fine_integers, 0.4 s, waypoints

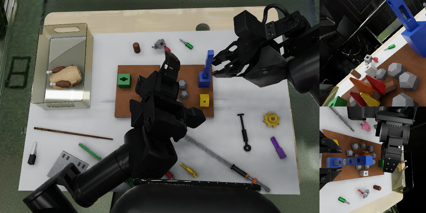R 448 -98 134, -6 73 -68, 100 3 -6, 28. L 471 67 128, 91 14 -39, -38 66 -65, 105. Camera 137 8 821, 29 6 -96, 1 -100 -6
44780,-9842,13437,-17107,-17153,-6874,2759,47053,6732,12824,-9013,17733,-4118,10460

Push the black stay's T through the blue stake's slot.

44074,-12565,14185,-16129,-20851,-7225,2822,47061,6743,12807,-9019,17734,-4112,10460
